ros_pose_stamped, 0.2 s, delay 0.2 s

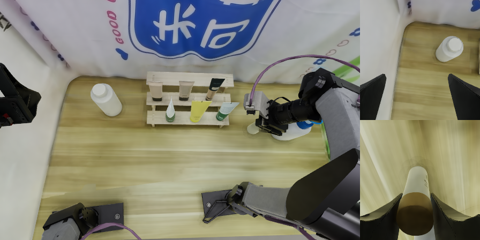R 229 -344 92, 14 36 -92, 94 -33 1, 38. L 275 271 315, 83 -1 -55, -1 -100 1, 87. Camera 85 -20 663, 31 -9 -95, -11 -99 6
right_pose: {position: {x: 0.2293, y: -0.3444, z: 0.0921}, orientation: {x: -0.800, y: -0.567, z: -0.165, w: 0.108}}
right_gripper: {position: 0.0378}
left_pose: {position: {x: 0.2751, y: 0.2715, z: 0.3153}, orientation: {x: 0.881, y: 0.000, z: 0.473, w: 0.007}}
left_gripper: {position: 0.0869}

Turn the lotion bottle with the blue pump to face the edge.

right_pose: {position: {x: 0.2192, y: -0.3360, z: 0.0937}, orientation: {x: -0.948, y: -0.250, z: -0.187, w: 0.063}}
right_gripper: {position: 0.0224}
left_pose: {position: {x: 0.2751, y: 0.2714, z: 0.3156}, orientation: {x: 0.881, y: 0.000, z: 0.473, w: 0.007}}
left_gripper: {position: 0.0870}
